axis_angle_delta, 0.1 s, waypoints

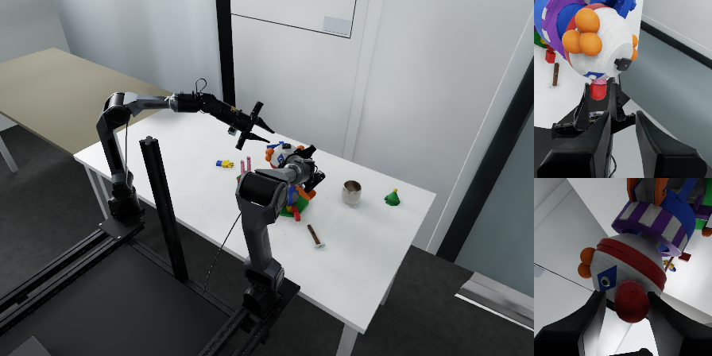R 367 -134 233, 62 61 -49, -77 38 -51, 42. L 344 -59 316, 49 -71 -51, 70 -3 72, 27. Camera -458 -636 948, 63 45 -63, 59 -81 1

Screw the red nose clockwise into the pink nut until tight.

right position: -0.1 -0.1 -0.2; rotation: -0.52 -0.02 0.85 0.8
left position: 0.0 0.0 0.1; rotation: -0.85 0.29 -0.43 0.5; gripper: 2.6
